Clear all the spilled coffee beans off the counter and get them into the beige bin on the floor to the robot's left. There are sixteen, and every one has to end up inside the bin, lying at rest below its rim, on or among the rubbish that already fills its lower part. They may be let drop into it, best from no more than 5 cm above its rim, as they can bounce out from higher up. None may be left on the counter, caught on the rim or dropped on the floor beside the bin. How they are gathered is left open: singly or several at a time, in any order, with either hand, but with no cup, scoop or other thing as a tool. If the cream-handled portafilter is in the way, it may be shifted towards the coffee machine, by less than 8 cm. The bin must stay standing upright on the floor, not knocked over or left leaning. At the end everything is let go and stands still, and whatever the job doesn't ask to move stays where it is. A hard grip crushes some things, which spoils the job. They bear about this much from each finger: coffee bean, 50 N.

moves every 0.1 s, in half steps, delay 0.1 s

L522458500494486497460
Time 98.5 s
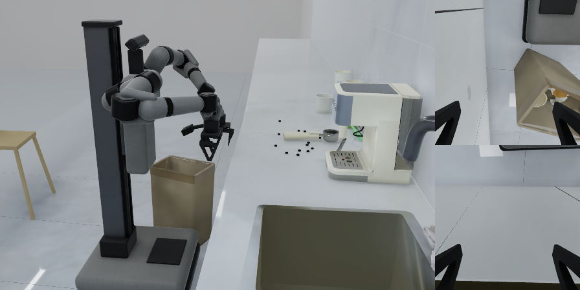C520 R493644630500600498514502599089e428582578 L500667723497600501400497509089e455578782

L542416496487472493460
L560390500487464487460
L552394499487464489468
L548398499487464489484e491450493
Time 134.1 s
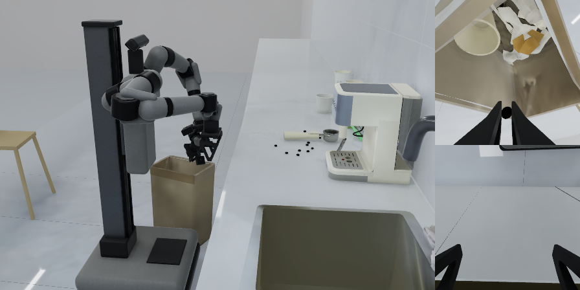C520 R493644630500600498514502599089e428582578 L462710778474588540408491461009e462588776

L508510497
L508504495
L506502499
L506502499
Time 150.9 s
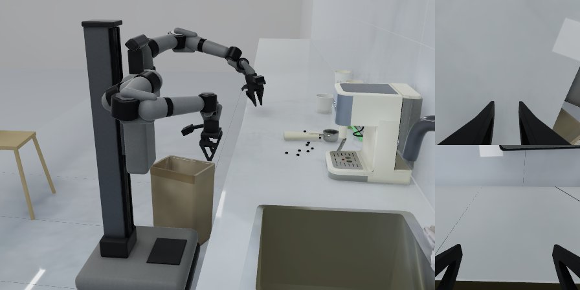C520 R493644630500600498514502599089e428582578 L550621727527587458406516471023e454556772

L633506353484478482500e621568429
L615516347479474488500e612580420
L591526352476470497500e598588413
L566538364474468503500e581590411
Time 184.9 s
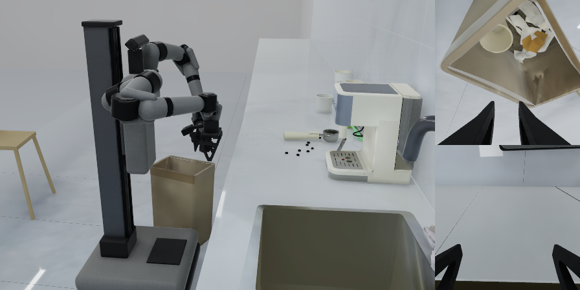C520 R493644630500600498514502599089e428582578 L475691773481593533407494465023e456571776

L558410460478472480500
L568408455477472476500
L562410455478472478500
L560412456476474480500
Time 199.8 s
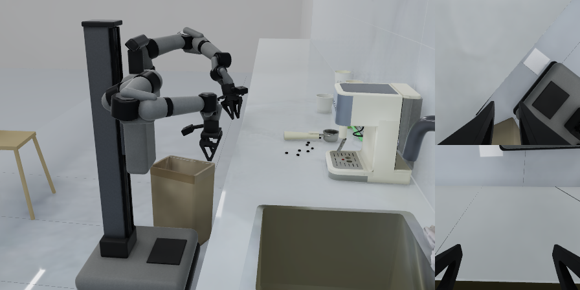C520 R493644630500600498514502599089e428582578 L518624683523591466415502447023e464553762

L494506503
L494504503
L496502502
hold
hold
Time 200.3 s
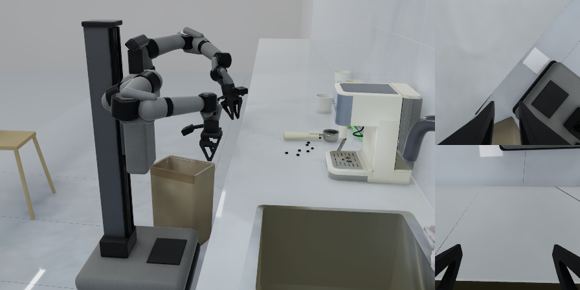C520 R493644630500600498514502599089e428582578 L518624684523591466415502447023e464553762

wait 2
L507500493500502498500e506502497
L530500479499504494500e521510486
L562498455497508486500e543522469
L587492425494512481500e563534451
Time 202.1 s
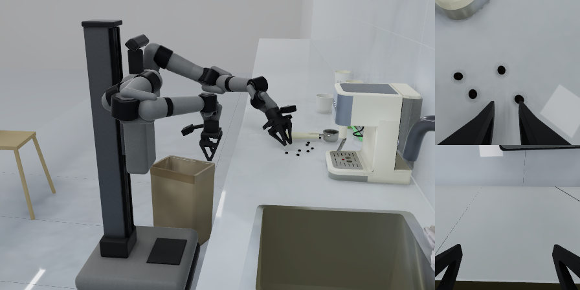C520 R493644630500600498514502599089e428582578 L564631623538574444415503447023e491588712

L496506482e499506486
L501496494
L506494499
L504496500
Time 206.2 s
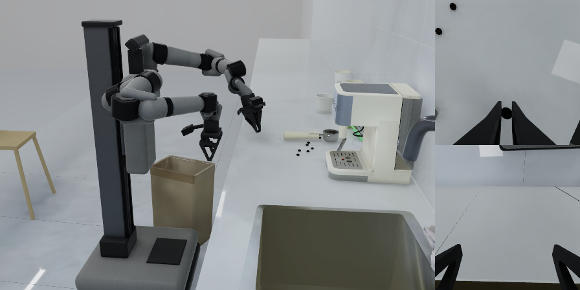C520 R493644630500600498514502599089e428582578 L535626648527587460405519477010e486572738

L372526676542512520500e412398586
L373518666537504522490e405414576
L382510639527500523490e410432562
L402502599516498518504e426452546
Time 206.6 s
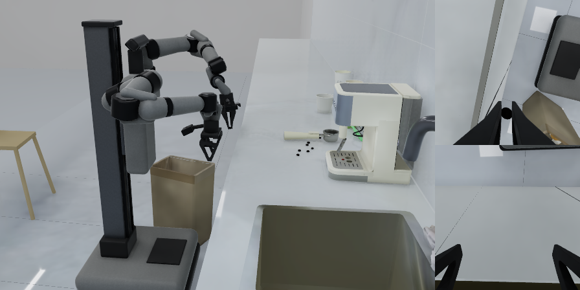C520 R493644630500600498514502599089e428582578 L509633681511598485401509490010e471554753

L438498557509496511500e451472527
L472494519e479488510
L490496503
L494498499
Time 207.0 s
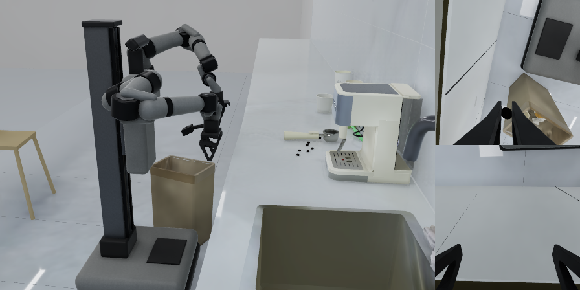C520 R493644630500600498514502599089e428582578 L499633691504600492401503488010e462548758

L494498499
L494498497
L494498497
L496498498
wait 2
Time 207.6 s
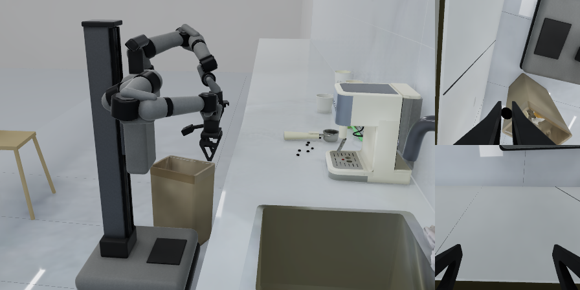C520 R493644630500600498514502599089e428582578 L499633691504600492401503488010e463549758

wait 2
L505520514500498504500e504510504
L520580554509490509500e519534508
L528660618520480516500e538568514
L505738682533476525500e548602521
L451772726543484530500e546624521
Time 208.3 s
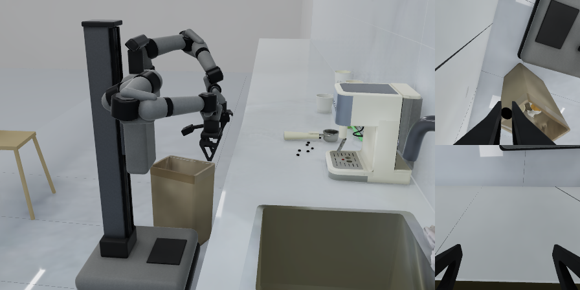C520 R493644630500600498514502599089e428582578 L502653708497600502402497479010e466556760

L449672644528496521500e528582513
L412658654531504523500e517586512
L387662693539518524500e513598511
L387632667533510525500e507582511
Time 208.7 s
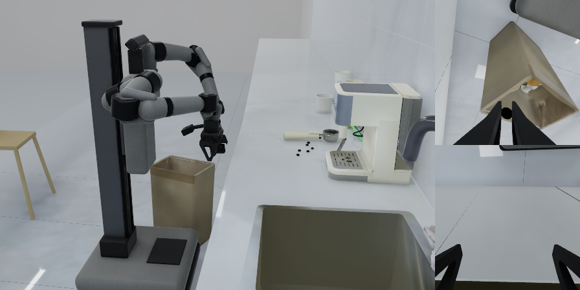C520 R493644630500600498514502599089e428582578 L491691744482595527404489476010e472573763

L366600639525514528500e497576512
L419574611518526516500e498564504
L410562622522522518500e495558507
L433530555510508515500e494532505
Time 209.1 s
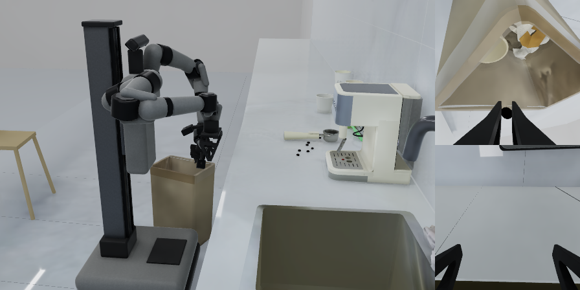C520 R493644630500600498514502599089e428582578 L466710775471582549404476483010e472588765

L498510500
L523504490495502494490
L510504497498502498504
L508504497
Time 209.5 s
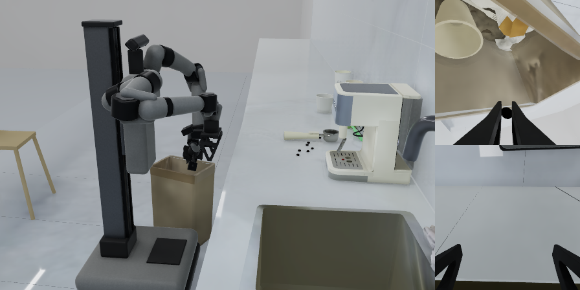C520 R493644630500600498514502599089e428582578 L460712779468580551405472484010e471591766

L506504497
L504502500
L504502500
hold
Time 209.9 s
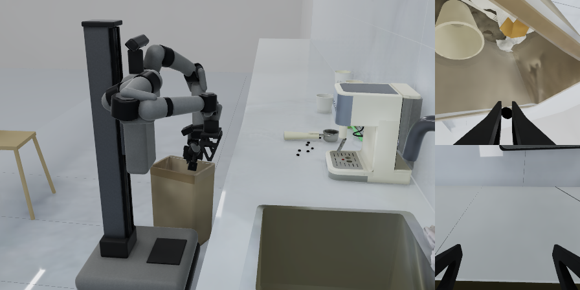C520 R493644630500600498514502599089e428582578 L461713779468580551405472485010e471591766

hold
hold
hold
L500460500500500500515
L500420500500500500515
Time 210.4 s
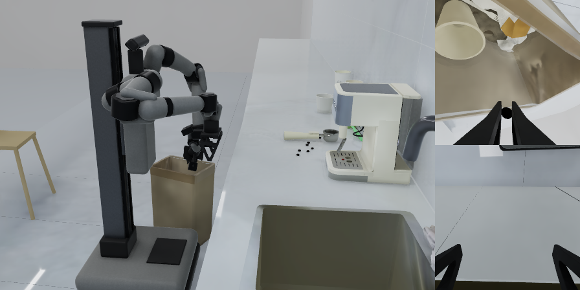C520 R493644630500600498514502599089e428582578 L461712779469580551405472486011e471590766

L523406467489498495511
L542416443481496490500e457416529
L552424420475496489500e451426529
L548424423475496491500
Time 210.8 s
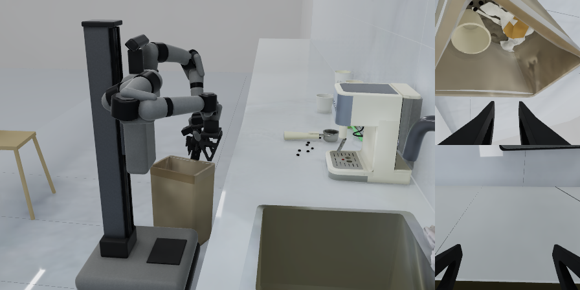C520 R493644630500600498514502599089e428582578 L467697770472586542404475488023e466575769

L545424427477496490500
L548426419475496491500
L551426414473496489500e453458515
L548426419473496491500e454466517
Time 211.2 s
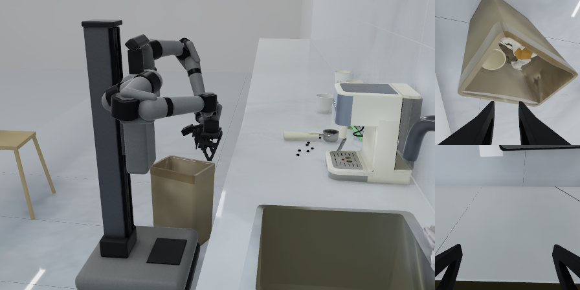C520 R493644630500600498514502599089e428582578 L477683754477594526403479490023e458563771

L542426423473496491500
L544426421473498491500
L545426415473498491500
L544428417473498493500
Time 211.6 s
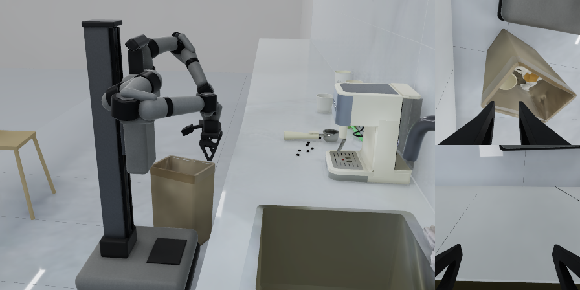C520 R493644630500600498514502599089e428582578 L488668738484598508401485492023e452557773

L542428417473498493500
L542428417473498493500
L541428415473498493500
L542428417473498493500
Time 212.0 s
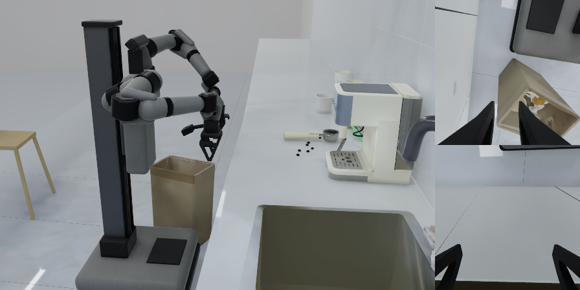C520 R493644630500600498514502599089e428582578 L498654721491599489401490493023e450554772

L542428419473498493500
L542430417475498493500
L546430419475498491500
L548432417473498491500
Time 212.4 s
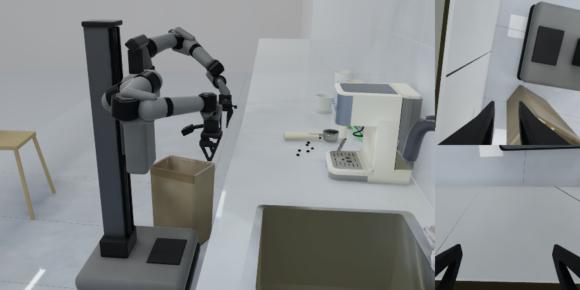C520 R493644630500600498514502599089e428582578 L507639705497596471400495493023e452553771

L548432419473498493500
L548432419475498493500
L525464449485498495500
L504492481
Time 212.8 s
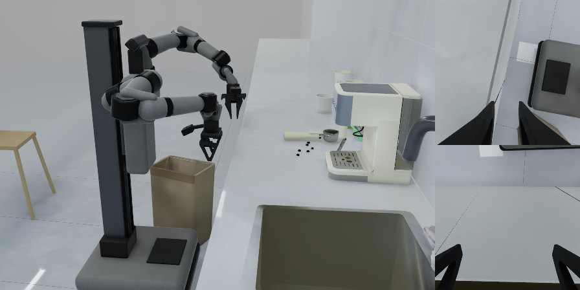C520 R493644630500600498514502599089e428582578 L518624689504589455400501493023e456552768

L494508503
L494506503
L496506502
L496506502
L496504502
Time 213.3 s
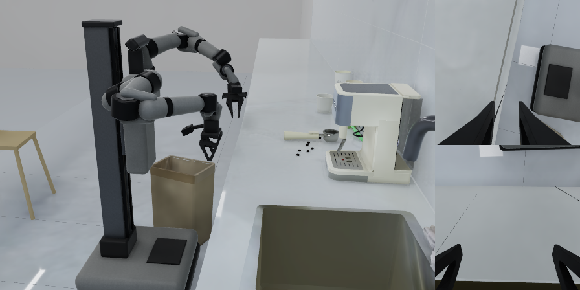C520 R493644630500600498514502599089e428582578 L518624687505589454400502493023e457552767

L498502502
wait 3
L506500497e506502497
L529498487499500494500e519506490
L559494470499498488500e540514478
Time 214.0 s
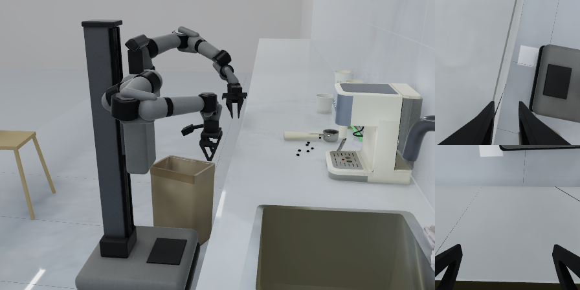C520 R493644630500600498514502599089e428582578 L518624688505589454400501492023e458553767

L589486448496496480500e559522464
L607484430496494476500e571532452
L618484413492492477500e582542439
L620482397488490477500e585552427
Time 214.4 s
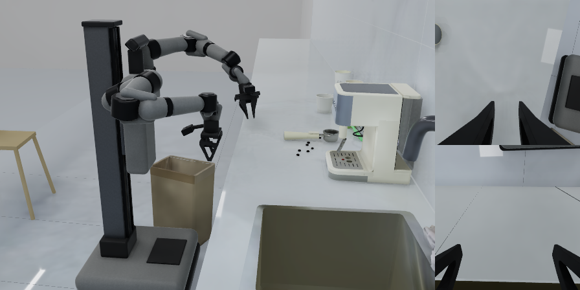C520 R493644630500600498514502599089e428582578 L537621678519585451402514487023e469557760

L619480385482486480500e582562415
L610484378478482484500e575568406
L600492379477478488500e564574399
L584504385475476495500e551574396
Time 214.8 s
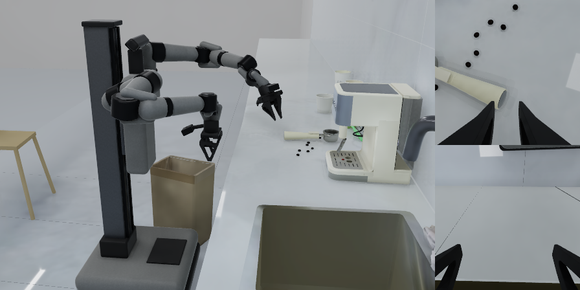C520 R493644630500600498514502599089e428582578 L561616657537575445407526473023e483569744

L567518394474474503500e537572396
L551534408477472510500e526566399
L534548418479472514500e514560402
L514556426484476518500e505550411
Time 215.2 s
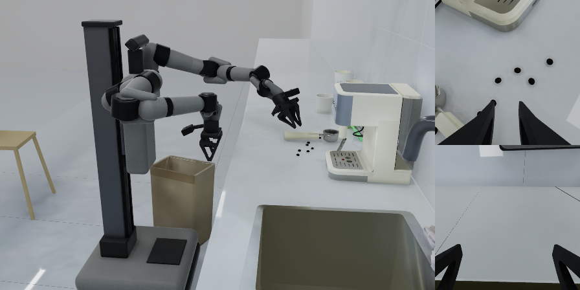C520 R493644630500600498514502599089e428582578 L576619639548565441415518451023e491582725

L499560436488480521500e498540422
L493554450490484519500e495530436
L486546461494488515500e495520454
L490530477497492510500e495512472
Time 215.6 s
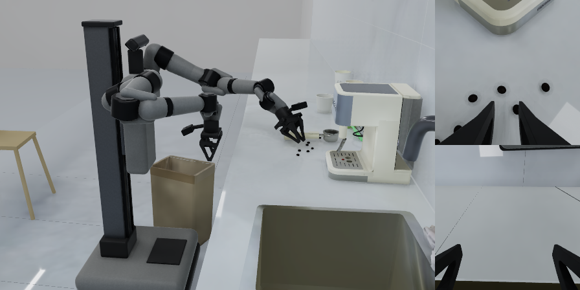C520 R493644630500600498514502599089e428582578 L577630628548566443421504439023e491589711

L497510488498496504500e499504486
hold
hold
hold
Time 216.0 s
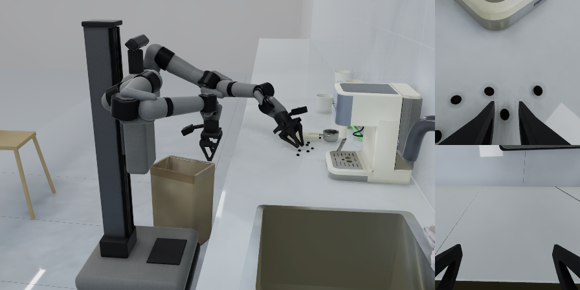C520 R493644630500600498514502599089e428582578 L576633626547567443422501437023e491591708

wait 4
L500506502
L500514504
L500522502
L500520500
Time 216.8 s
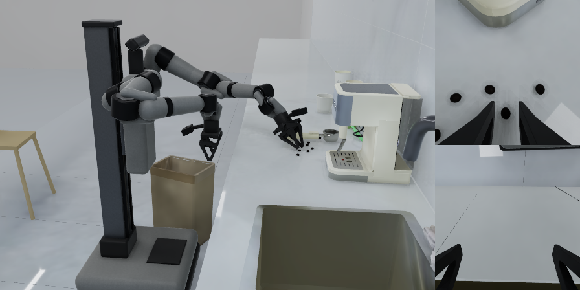C520 R493644630500600498514502599089e428582578 L576634626547567443423501436023e491591708

L500518500
L498518500
L498512500500502500483
L498508498500502500483
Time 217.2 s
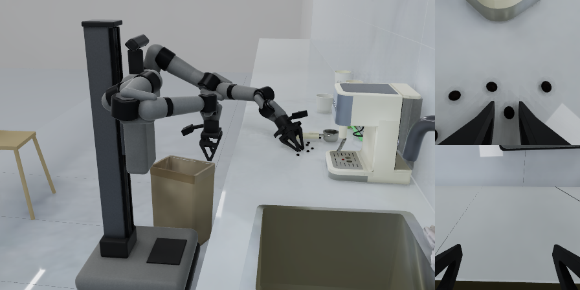C520 R493644630500600498514502599089e428582578 L576637627548567443423501436019e491593708

L498506498500502500491
L498506500
L498508500
L496506500
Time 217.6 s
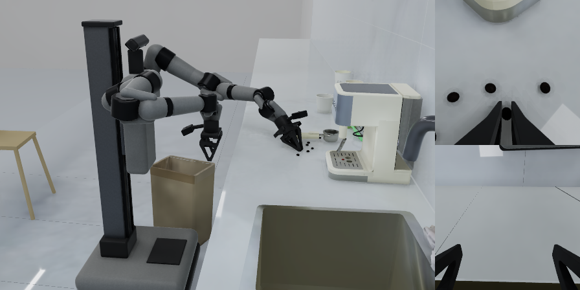C520 R493644630500600498514502599089e428582578 L576637626548567443423501436009e491593708

L491474507
L487442513
L472416541
L454408561
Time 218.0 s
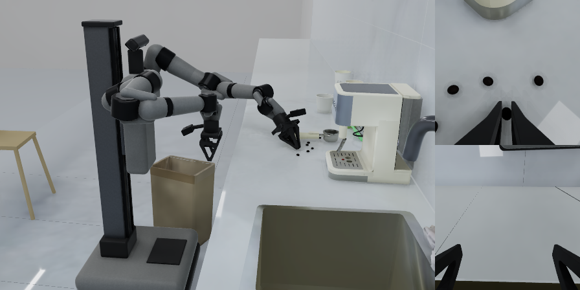C520 R493644630500600498514502599089e428582578 L573633628546568443422499437009e491593712

L473442549
L499486530
L505502510
hold
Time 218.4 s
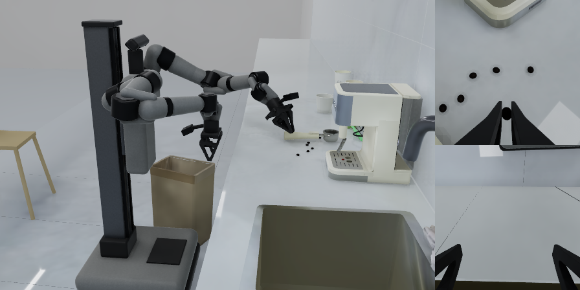C520 R493644630500600498514502599089e428582578 L569622635547567442422500437009e492592723

L500496500
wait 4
L494492501502502498500e500494504
L476480501507514493500e498476520
L446472506517528488500e496452541
L417464517523542488500e488424562
L390480540531548493500e476404575
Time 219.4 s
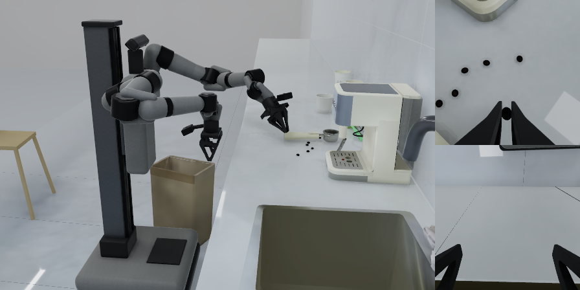C520 R493644630500600498514502599089e428582578 L561621636542570443415509448009e491587728

L371510578538546502500e461392587
L355530612541542512500e441386591
L344538639542534522500e425386590
L339538654537524530500e410396584
